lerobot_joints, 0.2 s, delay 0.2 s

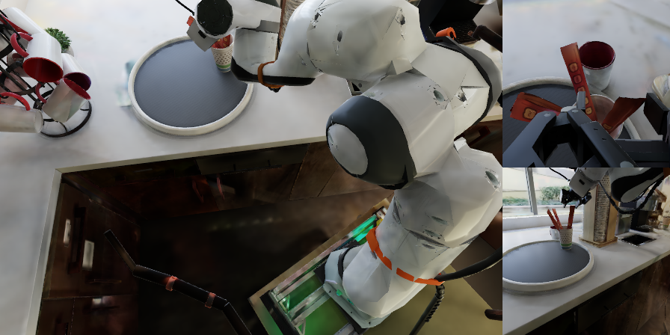R joints 1 17 -4 -102 -65 157 -97, 790 -61 262, 70 -40 -59, -54 -84 -5, 60. Camera 115 271 817, 35 -22 -91, -55 -84 -1
{"j1.pos": 1.0, "j2.pos": 17.3, "j3.pos": -4.2, "j4.pos": -102.1, "j5.pos": -64.6, "j6.pos": 157.4, "j7.pos": -96.7, "grip.pos": 67}

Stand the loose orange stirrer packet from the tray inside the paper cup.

{"j1.pos": 1.2, "j2.pos": 13.9, "j3.pos": -3.3, "j4.pos": -105.1, "j5.pos": -63.6, "j6.pos": 156.2, "j7.pos": -97.6, "grip.pos": 68}
